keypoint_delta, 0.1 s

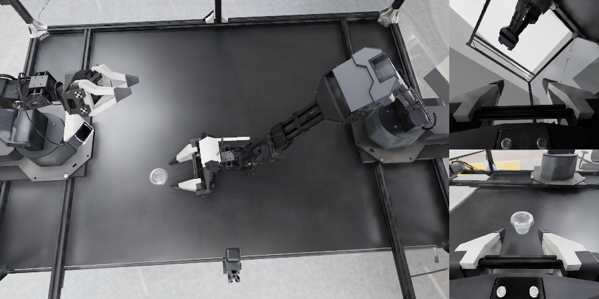R -131 744 202, -96 23 -14, -15 0 99, 57. L -185 479 311, 100 -2 9, -6 63 77, 66. Camera 773, 0 94 34, 100 0 0

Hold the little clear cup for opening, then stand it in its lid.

R484512498499504504501504496 L500500500
